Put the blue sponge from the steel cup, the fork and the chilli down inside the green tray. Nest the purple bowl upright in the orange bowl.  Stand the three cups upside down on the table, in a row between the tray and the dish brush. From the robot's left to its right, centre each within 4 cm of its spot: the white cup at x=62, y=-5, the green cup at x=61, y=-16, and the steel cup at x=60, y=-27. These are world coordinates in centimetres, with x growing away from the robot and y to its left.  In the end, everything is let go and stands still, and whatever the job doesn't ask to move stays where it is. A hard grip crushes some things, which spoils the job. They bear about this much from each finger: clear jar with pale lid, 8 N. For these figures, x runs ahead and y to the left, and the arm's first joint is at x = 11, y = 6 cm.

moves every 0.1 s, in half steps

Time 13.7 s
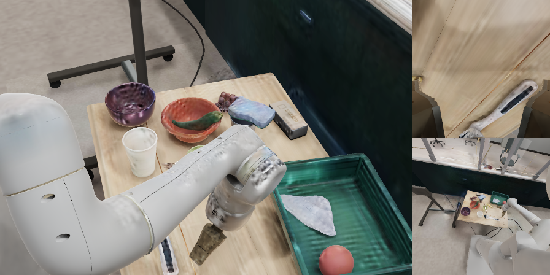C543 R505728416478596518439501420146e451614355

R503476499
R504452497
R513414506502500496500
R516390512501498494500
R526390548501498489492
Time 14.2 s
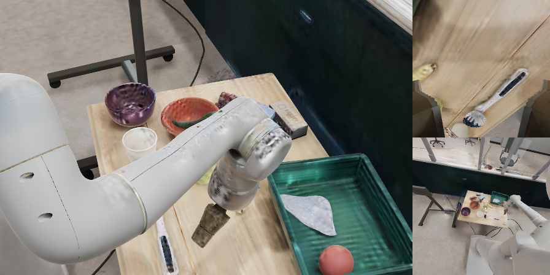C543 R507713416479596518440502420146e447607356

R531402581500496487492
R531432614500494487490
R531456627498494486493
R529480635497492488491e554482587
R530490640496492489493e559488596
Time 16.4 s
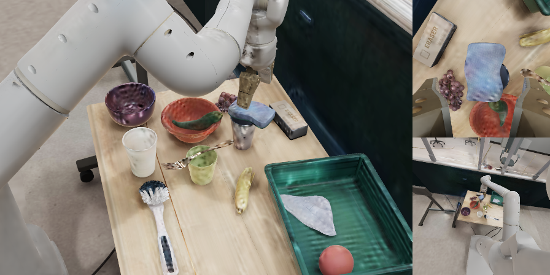C543 R529703507496600504449501414107e478610430

R496562498
R499566497
R499552497
R498538495e504504511
R500520496499500502460e500496509
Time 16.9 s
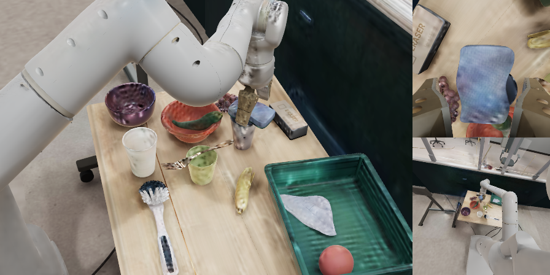C543 R529716507496600504449501414100e480614432

R499504497499500502460
R498498504500500500460
R499500502500500500460
R499500502500500500460
R500500500500500500460
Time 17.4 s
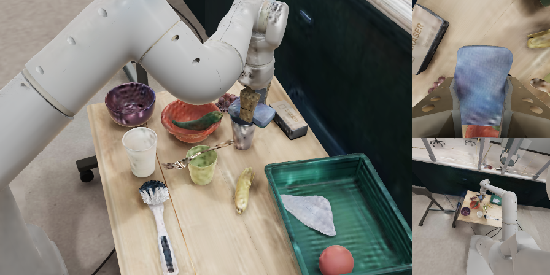C543 R529716507495600503449501414058e480614432

R500500500500500500460
R500500500500500500460
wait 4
R502478496
R506456492
R532448460503502499490
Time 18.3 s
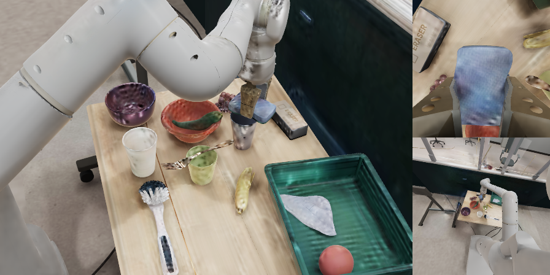C543 R529712506495600503450500414058e480612432

R554452426503506499490
R570468398504518497490
R574480393509526495490
R577490388510530493490e494490429
R578496384510534493490e494494433
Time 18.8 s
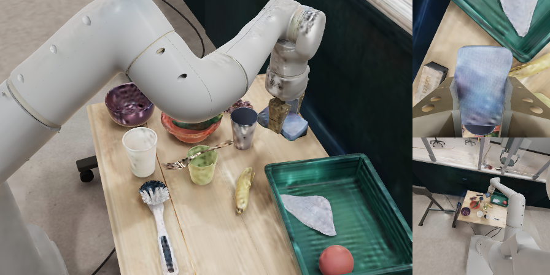C543 R548705482500599510435508424058e478609415

R576498385508534493490
R575500387506534492490
R573502386506534492490
R575502387507534490490
R574506384505534489490
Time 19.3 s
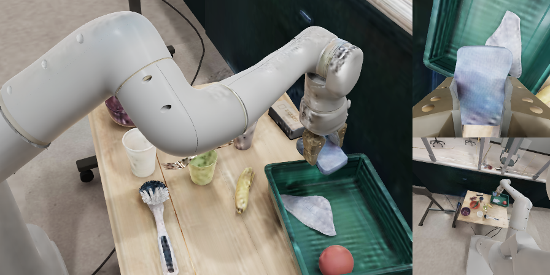C543 R567704455513598515417519448058e477612402

R573508386503534488490
R571522390501534487490
R571534392501532489490
R558562404500528491490
R552584416500526491490
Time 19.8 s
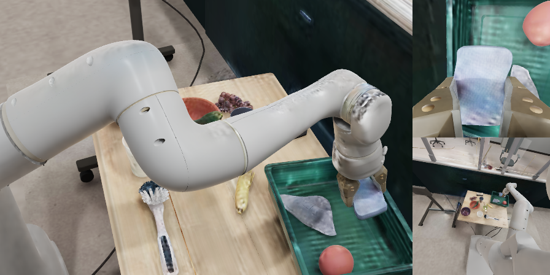C543 R586713430527596511408529474058e479620395

R531598444500518496490
R514602465498510499490
R504588482
R500574491
R501552498
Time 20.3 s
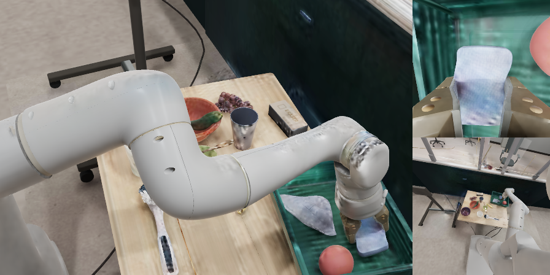C543 R589734424529595509407530479058e482632394

R498538499
R501518498500500500522
R501508498500500500522
R501502498500500500517
hold
